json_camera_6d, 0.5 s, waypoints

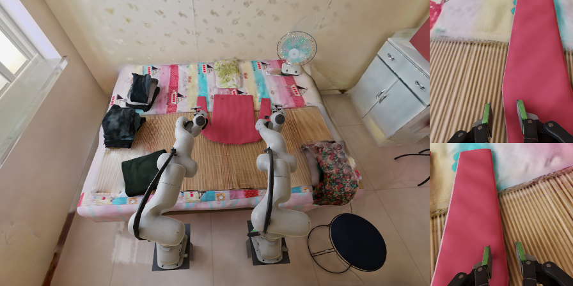R 491 -221 1646, 12 -16 98, 99 11 -10, 39. L -156 -190 1639, -17 -11 98, 96 -23 14, 39. Camera 1268, -2 -56 -83
{"right": {"position": [0.491, -0.221, 1.646], "rotation": [0.091, -0.980, -0.174, 0.988, 0.111, -0.104], "gripper": 0.039}, "left": {"position": [-0.156, -0.190, 1.639], "rotation": [-0.211, -0.966, -0.147, 0.963, -0.231, 0.136], "gripper": 0.039}}

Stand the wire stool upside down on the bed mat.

{"right": {"position": [0.492, -0.233, 1.566], "rotation": [0.091, -0.980, -0.175, 0.989, 0.110, -0.104], "gripper": 0.040}, "left": {"position": [-0.157, -0.203, 1.563], "rotation": [-0.210, -0.967, -0.147, 0.964, -0.230, 0.136], "gripper": 0.040}}
